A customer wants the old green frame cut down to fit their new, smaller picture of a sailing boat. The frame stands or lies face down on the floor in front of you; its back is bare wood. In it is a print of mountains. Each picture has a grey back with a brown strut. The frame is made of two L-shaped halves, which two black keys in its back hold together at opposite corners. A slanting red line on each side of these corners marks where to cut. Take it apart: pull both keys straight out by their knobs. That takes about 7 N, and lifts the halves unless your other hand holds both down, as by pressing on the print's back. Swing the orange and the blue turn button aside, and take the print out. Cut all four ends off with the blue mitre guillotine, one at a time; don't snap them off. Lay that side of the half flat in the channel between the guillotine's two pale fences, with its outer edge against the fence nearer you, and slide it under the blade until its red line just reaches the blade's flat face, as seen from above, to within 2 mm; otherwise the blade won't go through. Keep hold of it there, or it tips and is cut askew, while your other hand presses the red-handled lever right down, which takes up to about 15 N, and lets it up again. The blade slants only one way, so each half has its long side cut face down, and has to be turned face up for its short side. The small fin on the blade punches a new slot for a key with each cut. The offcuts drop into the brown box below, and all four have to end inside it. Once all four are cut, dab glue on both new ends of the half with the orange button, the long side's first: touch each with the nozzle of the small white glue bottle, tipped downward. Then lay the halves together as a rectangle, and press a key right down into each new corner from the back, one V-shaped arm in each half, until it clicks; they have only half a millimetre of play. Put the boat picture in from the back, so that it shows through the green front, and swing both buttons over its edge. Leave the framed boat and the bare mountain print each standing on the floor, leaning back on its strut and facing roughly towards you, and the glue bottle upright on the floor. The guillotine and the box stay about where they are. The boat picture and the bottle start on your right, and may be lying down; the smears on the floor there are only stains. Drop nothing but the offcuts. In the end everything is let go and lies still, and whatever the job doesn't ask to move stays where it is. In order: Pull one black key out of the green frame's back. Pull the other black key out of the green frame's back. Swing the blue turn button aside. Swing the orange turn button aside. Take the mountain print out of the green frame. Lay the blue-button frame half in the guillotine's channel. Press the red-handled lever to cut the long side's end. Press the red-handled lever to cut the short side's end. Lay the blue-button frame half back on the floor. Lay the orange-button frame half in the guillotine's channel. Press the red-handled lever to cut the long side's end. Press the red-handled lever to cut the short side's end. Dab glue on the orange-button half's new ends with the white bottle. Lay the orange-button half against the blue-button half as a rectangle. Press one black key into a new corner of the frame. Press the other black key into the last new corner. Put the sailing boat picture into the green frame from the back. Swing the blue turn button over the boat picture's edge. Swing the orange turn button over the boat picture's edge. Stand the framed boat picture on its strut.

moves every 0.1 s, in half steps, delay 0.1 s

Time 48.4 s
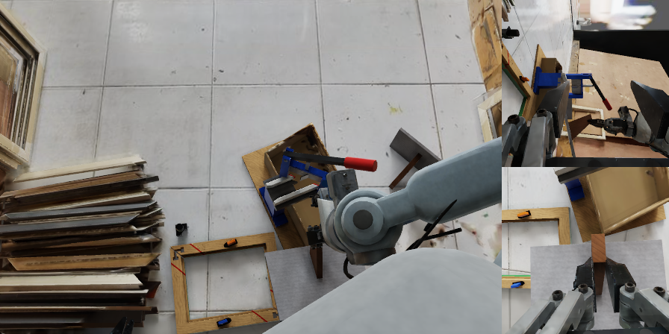C569 R537742307490599512598508517012e624630319 L446740272536497593498400498060e438667150

R576508500 Le485494504
R573512498497502500490 Le483492503
R571516496494504501490
R573522500494506501490
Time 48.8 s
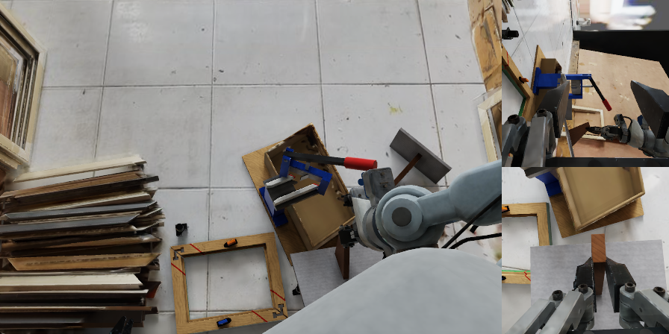C569 R551744308489599510598509516012e634620311 L446740273536497593498400498060e436667150

R572526502494506498490
R572532502491510496490
R565536502490512497490
R564544503485516497490
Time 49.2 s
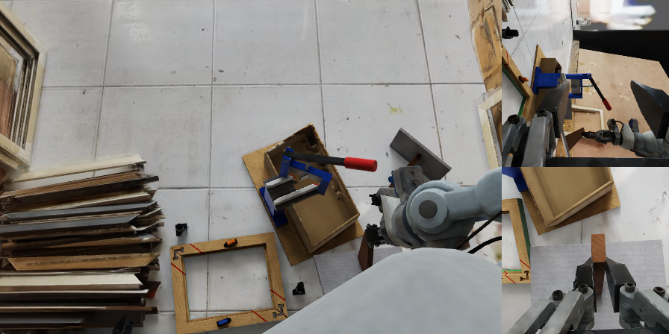C569 R564750308489599505599510510012e638615306 L446740273536497593498400498060e436667150

R559550503479520495490 Le488494504
R546554508477522494490 Le488494504
R531556508475522494490
R516534509486514495490
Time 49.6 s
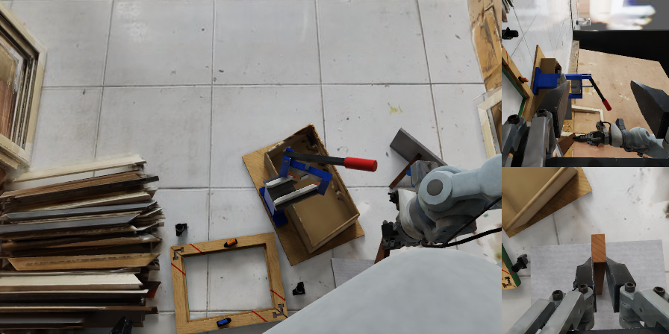C569 R573760307492599487599507493012e637617307 L446740273536497593498400498060e434666151

R510530514486514495490e490530510
R502534501481516496490e486538512
R501532508485514497490
R504526505490510497490
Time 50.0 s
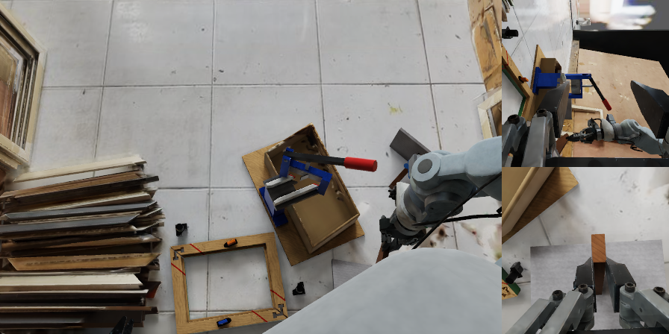C569 R573767308493597477598503482012e634623310 L446740273536497593498400498060e434666151

R501524506492508497490
R500520503492506497490
R499516502494504498490
R498514503496504499490 Le490496503
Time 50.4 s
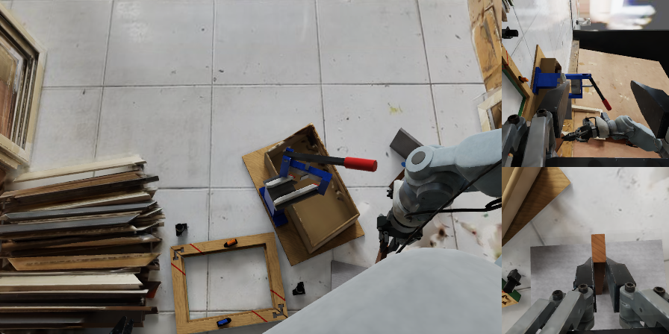C569 R574771308494596472598500478012e632627313 L446740273536497593498400498060e434666151

R497514500496504499490 Le488496504
R499514502496504499490
R499512502496504499490
R499506502
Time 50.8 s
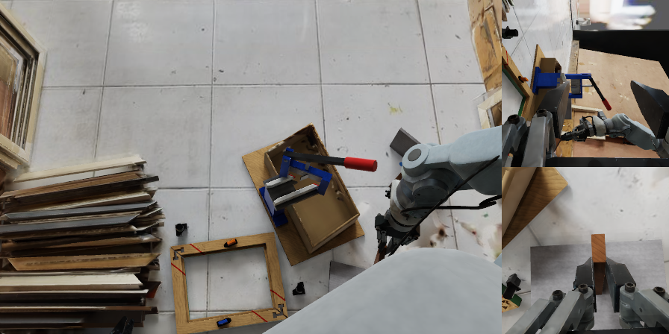C569 R573774308494595469597499475012e630629314 L446740273536497593498400498060e433666151

hold
hold
hold
R500504500500500500506
R502510501
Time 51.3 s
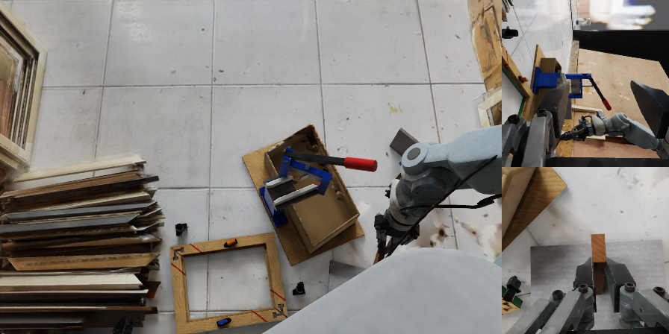C569 R573774309494595469597498475012e630630314 L446740273536497593498400498060e433665151

R504514512
R507516522
R509518526
R508516527
